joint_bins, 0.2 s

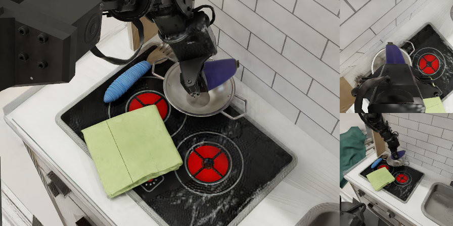R joints 21 22 20 -25 41 80, 339 88 74, 25 -20 -95, -65 -76 0, 35. Camera 38 -175 649, 35 37 -86, 72 -69 0

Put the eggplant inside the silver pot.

134 138 123 115 129 162 0
